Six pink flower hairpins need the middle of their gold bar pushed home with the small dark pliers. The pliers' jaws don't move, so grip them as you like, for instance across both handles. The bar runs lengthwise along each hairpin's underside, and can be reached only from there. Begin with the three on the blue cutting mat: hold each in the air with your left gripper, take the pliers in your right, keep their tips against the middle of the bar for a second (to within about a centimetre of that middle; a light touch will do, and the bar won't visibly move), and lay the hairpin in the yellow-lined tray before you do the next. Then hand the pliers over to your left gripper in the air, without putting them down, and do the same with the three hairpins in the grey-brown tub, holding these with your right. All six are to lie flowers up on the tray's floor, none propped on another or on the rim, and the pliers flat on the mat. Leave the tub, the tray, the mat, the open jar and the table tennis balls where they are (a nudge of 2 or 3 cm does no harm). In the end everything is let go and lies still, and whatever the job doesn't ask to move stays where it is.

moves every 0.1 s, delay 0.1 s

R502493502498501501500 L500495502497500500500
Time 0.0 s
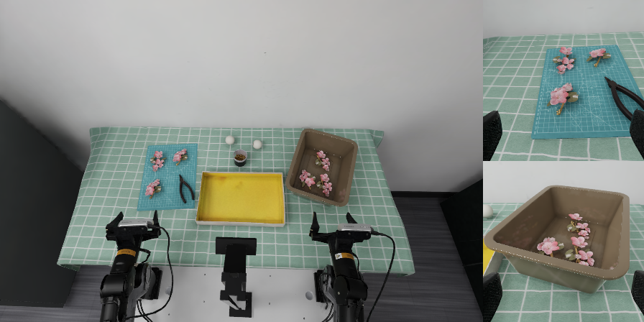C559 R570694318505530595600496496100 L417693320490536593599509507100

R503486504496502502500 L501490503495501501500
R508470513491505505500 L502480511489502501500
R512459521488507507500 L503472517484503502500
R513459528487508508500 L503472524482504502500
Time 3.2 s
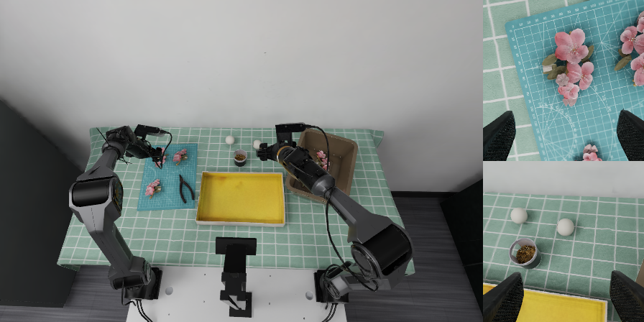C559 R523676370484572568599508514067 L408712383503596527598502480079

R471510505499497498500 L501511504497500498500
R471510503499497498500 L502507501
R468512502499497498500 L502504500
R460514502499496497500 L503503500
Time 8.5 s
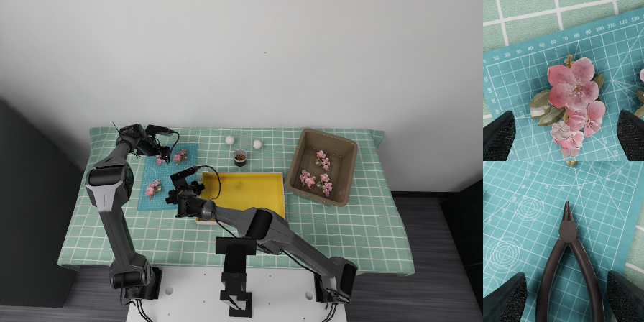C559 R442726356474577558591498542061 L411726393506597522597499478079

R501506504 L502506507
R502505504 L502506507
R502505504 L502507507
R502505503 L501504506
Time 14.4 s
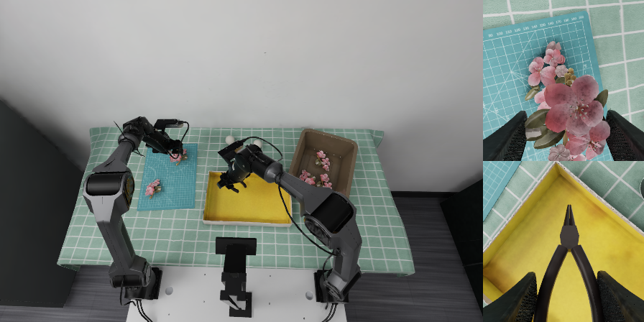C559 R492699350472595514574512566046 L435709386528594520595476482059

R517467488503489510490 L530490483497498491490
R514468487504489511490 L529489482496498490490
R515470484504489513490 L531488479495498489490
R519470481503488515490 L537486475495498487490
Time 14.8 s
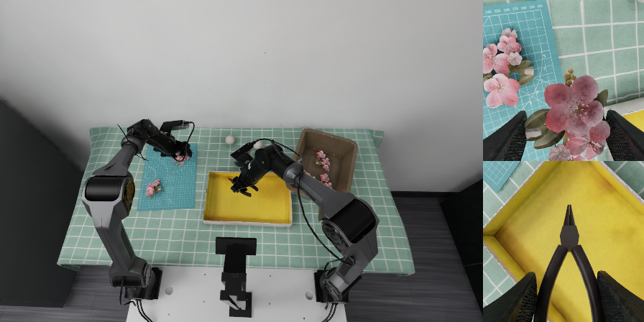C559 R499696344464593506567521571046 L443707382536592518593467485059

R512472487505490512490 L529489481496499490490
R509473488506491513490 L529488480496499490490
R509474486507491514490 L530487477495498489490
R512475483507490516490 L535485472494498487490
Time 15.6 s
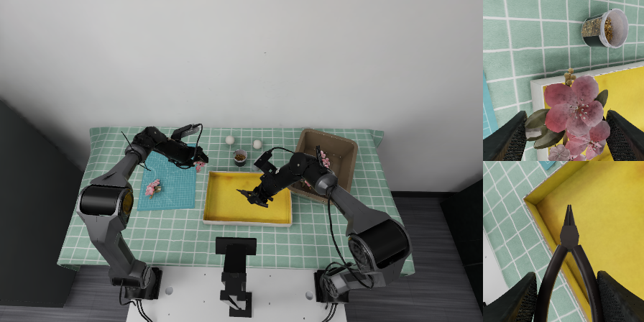C559 R508691332443582496548537580046 L462699369555583513584446492059

R504479493510495513490 L526486477494499490490
R503480495512496513490 L525486476494499489490
R503480495513497514490 L526484473493499488490
R505480494514497516490 L530481468492499487490
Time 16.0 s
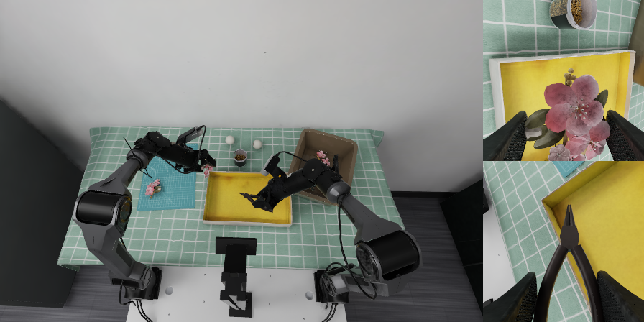C559 R511690329432573497539540583046 L470695362564577510577436498059

R502481496513497512490 L523485475494500490490
R502481498514499512490 L523484475494499489490
R504481499515500512490 L524483471493499488490
R505481499516501513490 L527480467492499486490
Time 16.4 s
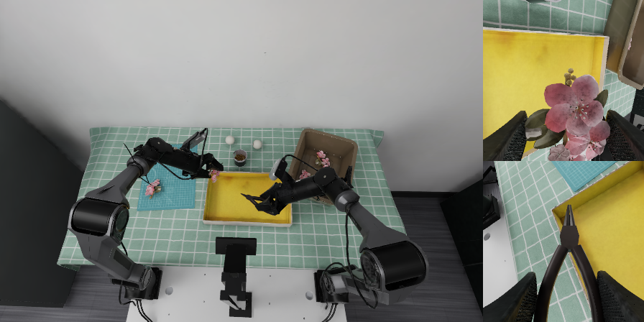C559 R513688326423564501534539585046 L478690354572569507569428504059

R503482500515500510490 L521484475493499490490
R502482501515501509490 L517485477493499490490
R503483502515501508490 L515486478494499491490
R503484502514502507490 L515487478494500491490
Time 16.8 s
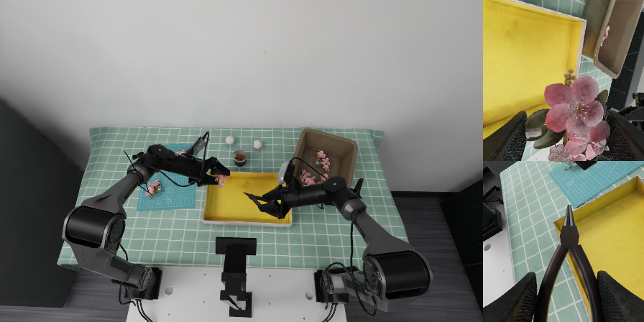C559 R515687326417555508532536588046 L484686347579562504561421510059

R502484502513501506490 L514488480495501492490
R501484502512501505490 L511489482495501493490
R501485501511501504490 L509491485496501494490
R501486501511500504490 L507492486496501495490
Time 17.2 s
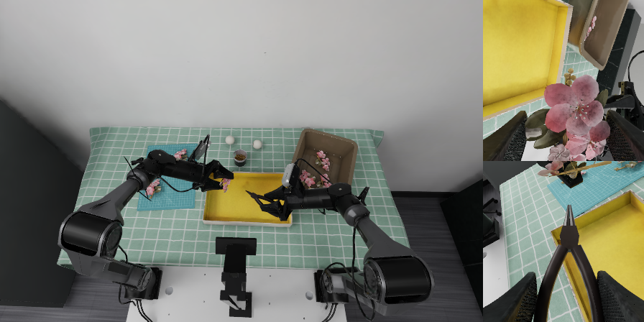C559 R516686326414549515533532589046 L488682341583555502555418515059

R501486501511500503490 L507492487496501496490
R501486501511500503490 L507492487497501496490
R501486501510501503490 L507492487497501495490
R500487501510500502490 L506493488497501495490
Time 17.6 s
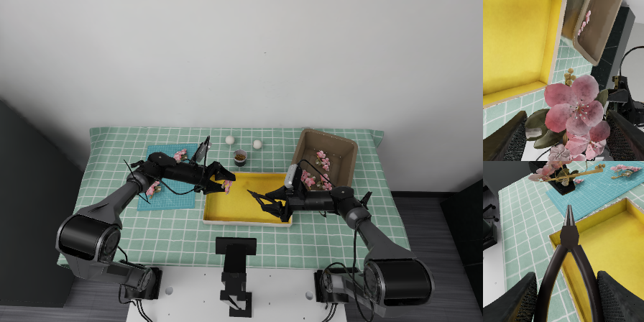C559 R517686326413546517533530589046 L489681339585553502552416517059

R500487501509500502490 L504495491498501497490
R499487501508499501490 L503496493498501498490
R499487501508499501490 L502497494
R499488500508499500490 L502497495
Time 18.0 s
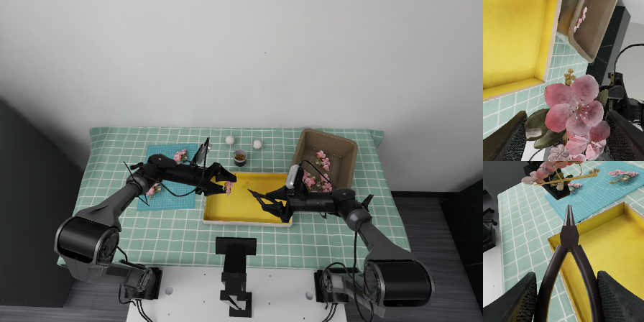C559 R517685326412544519534529590046 L490680338586552502550416519059

R499490501506499500490 L502497495
R499493501504500500490 L501497495
R499496501 L501498497
R499497501 L500499498
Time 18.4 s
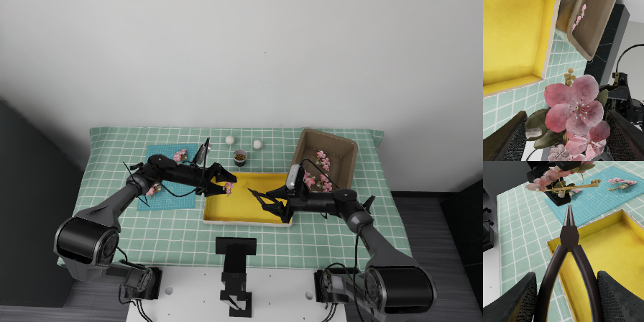C559 R517683326412543521533524591046 L490680337586551500550415519059

R500499502
hold
hold
hold
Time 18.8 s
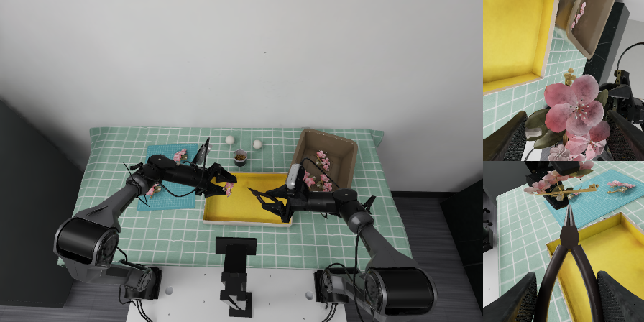C559 R517682326412543521533523591046 L491679337586551500550415519059

hold
R498502501
R495503502
R488506504
R483509505
R482511506
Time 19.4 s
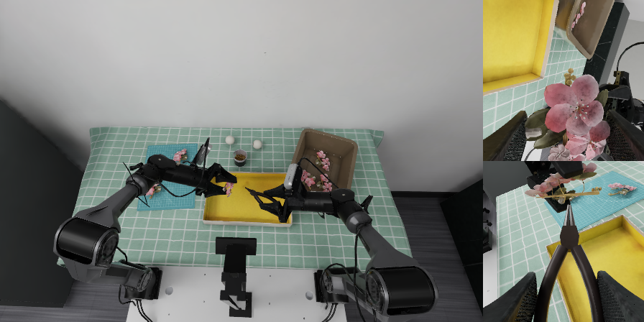C559 R514682327412542521533522592046 L491679337586551500550415519059

R484511507
R486510506
R491508505
R493506504
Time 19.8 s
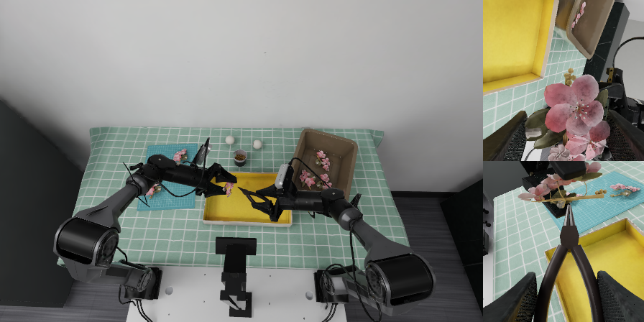C559 R509685328412542522533522592046 L491679337586551500550415519059

R493504503
R492504503
R492503503
R493502503
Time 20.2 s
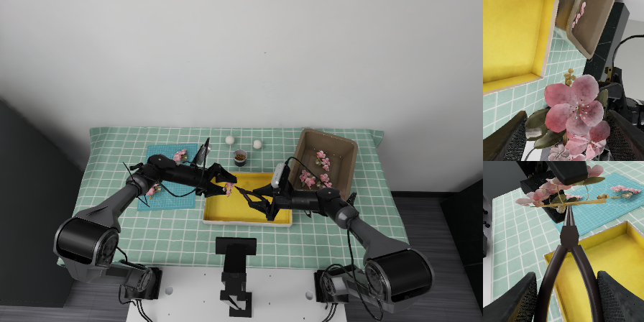C559 R506685329412542522533522592046 L491679337586551500550415519059

R494502503
R495502502
R497502501
R497501501 L502500499
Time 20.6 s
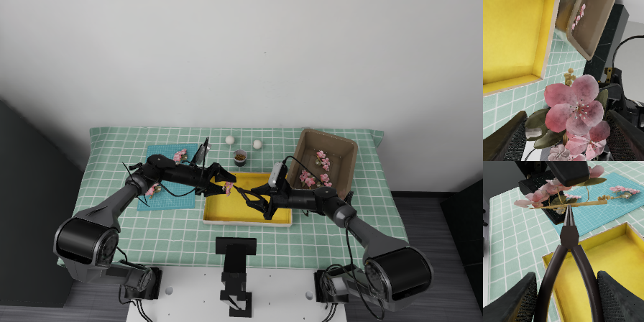C559 R505685330413543523534521592046 L490679337586551501550415520059

R498501501 L502501498
R498501501 L502500499
R498501501 L502500499
R498501500 L502500499
L502500499
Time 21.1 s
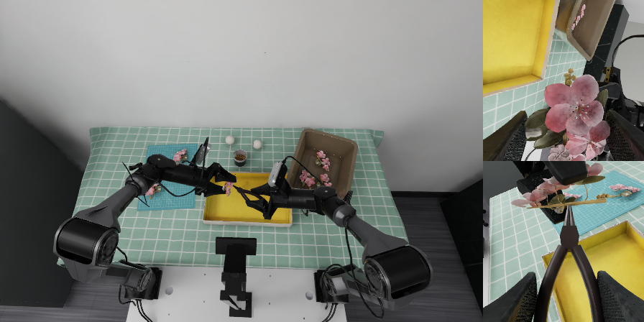C559 R505685330413543522534522591046 L490679337586551501550415520059

L501500499
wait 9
R503501499
R507502498
R517505499
R526508499500501500490
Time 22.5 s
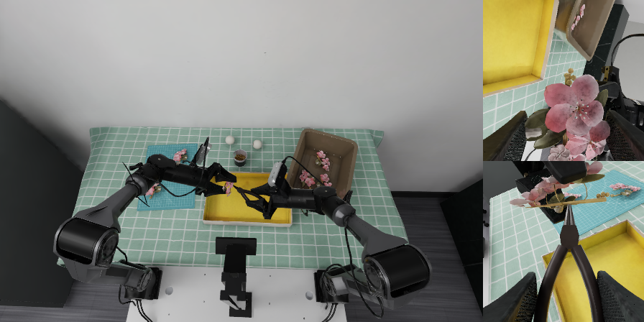C559 R505686330412543522534523591046 L491679337586551500550415519059

R534504507500506500490
R538501513499509499490 L496502505
R531500510499508498490 L495502506
R530496512499509498490 L496504503501498502490
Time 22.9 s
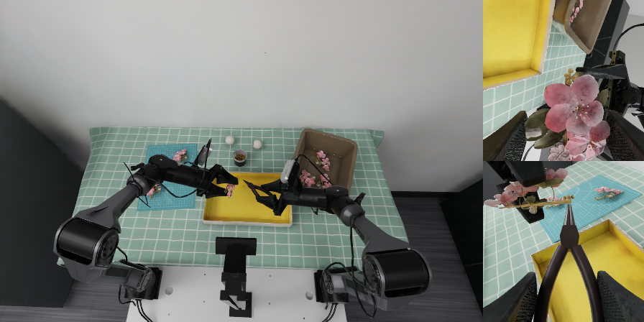C559 R514685334413541528539523589046 L492679335587550498550415518059

R532491517499511498490 L496505499500500504490
R529490517499511498490 L497505497500500505490
R525493513499510498490 L495509489500502511490
R522496510499508498490 L494511481500504516490
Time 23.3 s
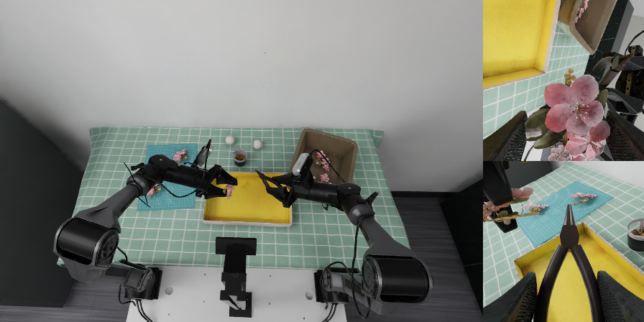C559 R522681339416541537548524584046 L491680334585553497552417520059

R516499505499505498490 L491513478501504521490
R511501501499503498490 L489514479502503523490
R507503498 L486515485503501524490
R507504497 L483516490504500524490
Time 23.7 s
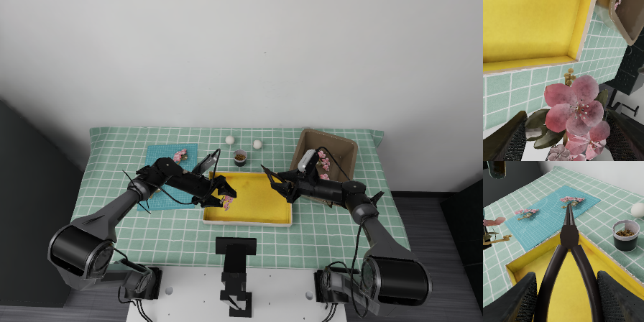C559 R525679342418541540552524582046 L488685326571570491570431518059

R507504498 L482517498506498525490
R507504498 L481518503507497524490
R505504498 L482519509508496524490
R503504497 L482519513509496523490
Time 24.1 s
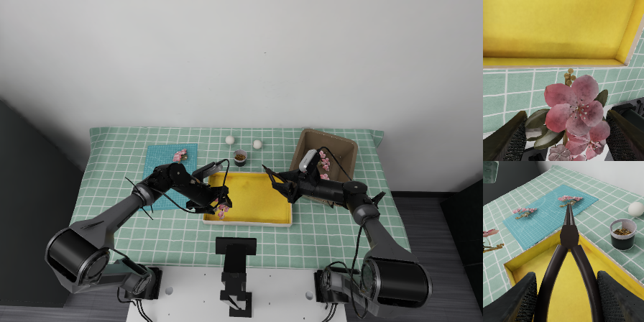C559 R527679342419542541553523582046 L483692323549587493587453516059

R501504498 L484522517510496523490
R500503498 L486526520509495523490
R500501499 L488528524510495523490
L491529526512496522490
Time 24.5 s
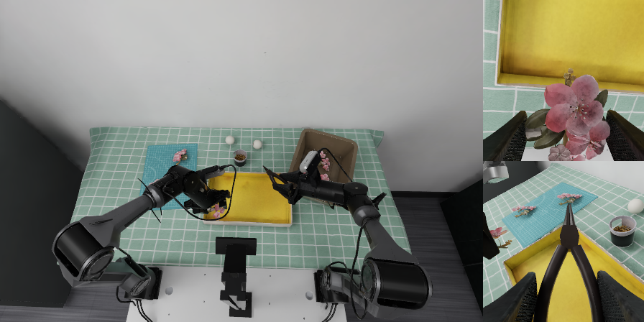C559 R527680341419543541553523581046 L477700325524597501596476516059

L494530527514498521490
L497531528514499520490
L500533525513500516490
L502533521511501511490
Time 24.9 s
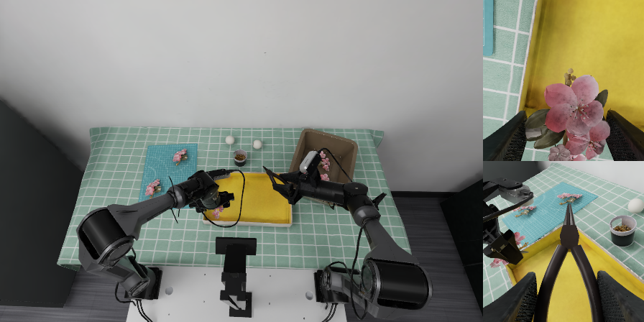C559 R527680341419543541553524581046 L475711331500599512599498517059

L503526516509501506490
L502524509506502503490
L501521505504502502490
L501520503503502501490
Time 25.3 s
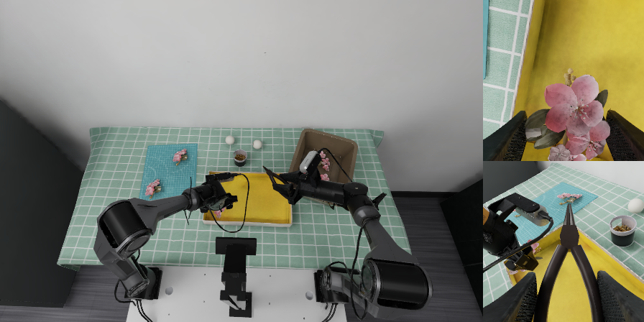C559 R527680341419543541553524581046 L475720335492598519598505517059

L500517503
L501513503
L500514500
L499512500
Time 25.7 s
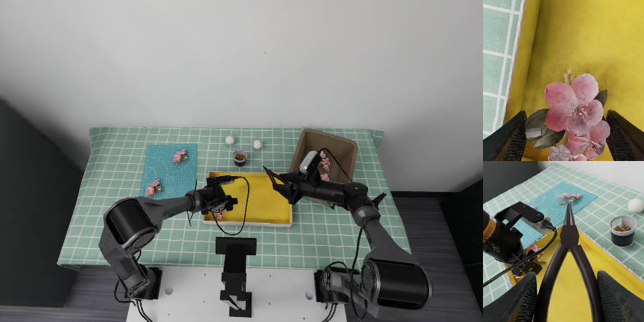C559 R527680341419543541553524581046 L475725335491597520598505517059

L500511500
L500510501
L500509501
L500508501
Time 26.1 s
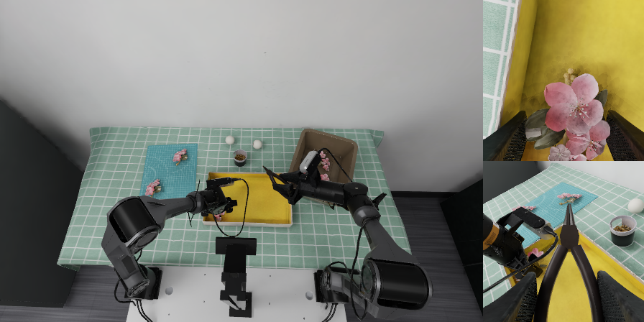C559 R527680341419543541553524581046 L474727335491597520598505517059

L500506501
L500504501
L500503501
L499503501
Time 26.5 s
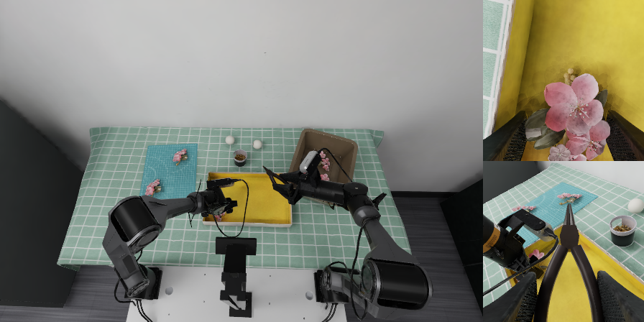C559 R527680341419543541553524581046 L475728335492597521598505517059

L499503501501501501514
L499503501501501500513
L499502501500501500508
L498502500
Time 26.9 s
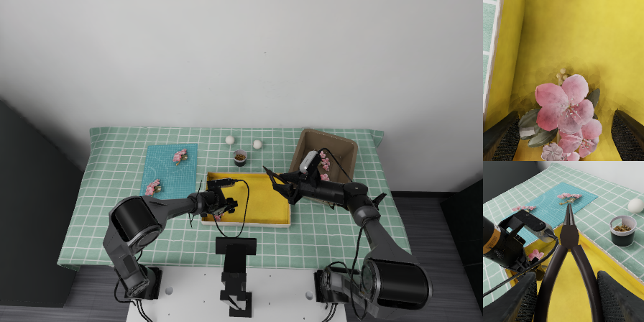C559 R527680341419543541553524581046 L475729335492597522599504516070

L498501500
hold
hold
hold
hold
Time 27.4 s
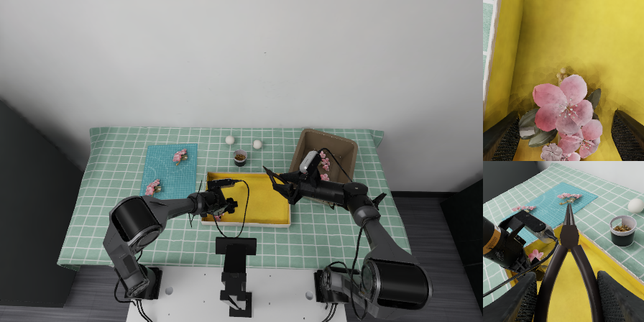C559 R527680341419543541553524581046 L475729335492597522599505515070

hold
L499498499
L499496499
L499489499
L499481499
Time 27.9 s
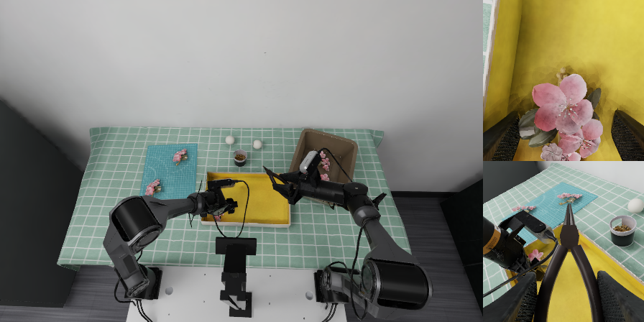C559 R527680341419543541553524581046 L475729335492597522599505514070

L498465499
L499452501
L491451509500501498500
L482457515498504498500
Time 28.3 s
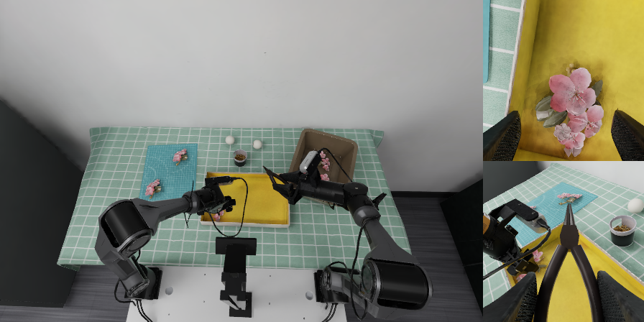C559 R527680341419543541553524581046 L473721335490597521599507515070

L472473519497507498508
L468486520497508497508
L467493520497509497500
L478495513498506497500
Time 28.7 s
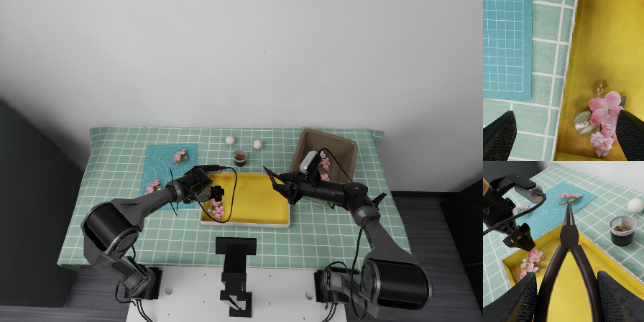C559 R527680341419543541553524581046 L462714341491598515599507509078

L478495513500507496500
L475496515502507495500
L468496518502508495500
L478495515503506496500
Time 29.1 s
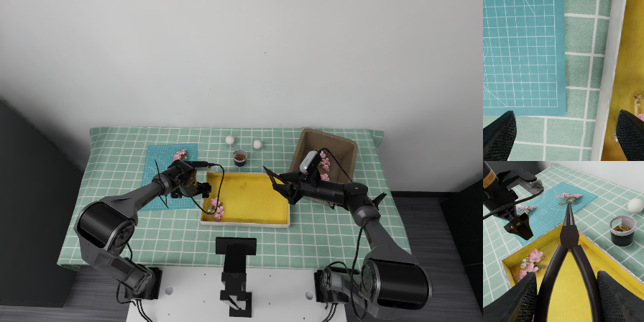C559 R527680341419543541553524581046 L451716344494599511600506501078

L477494514504506496500
L473494514505506495500
L466494516505508495500
L475493514505506496500
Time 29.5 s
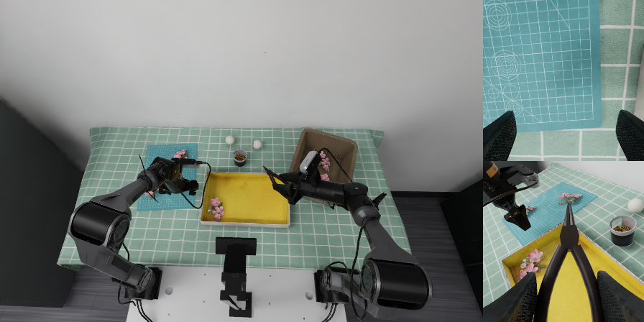C559 R527680341419543541553524581046 L441717347498599510600502495078

L475493512506506497500
L471493511507506498500
L464493511508507498500
L473492510508505498500
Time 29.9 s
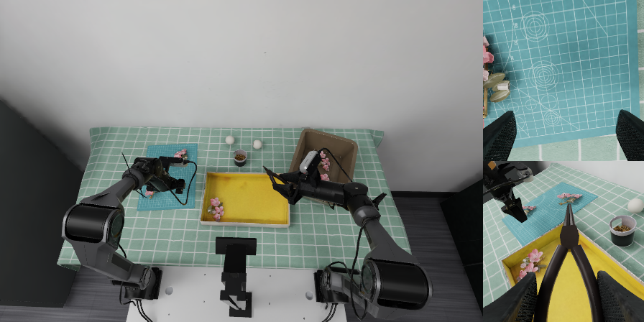C559 R527680341419543541553524581046 L430717350502599512599499489078

L476492509508504499500
L478492509508503499500
L478492508508504500500
L480491508507503500500
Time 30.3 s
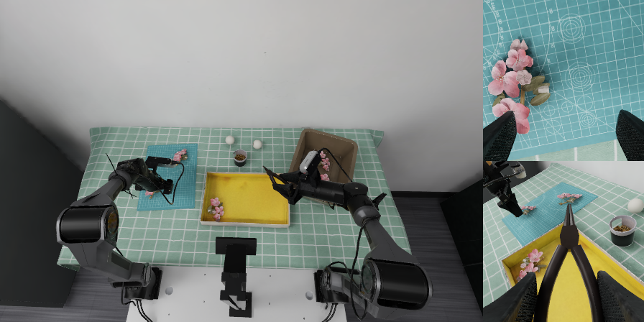C559 R527680341419543541553524581046 L421718351504599516599498484078

L484491508507503500500
L488491508506502500500
L490491507506501500500
L491491507506501501500
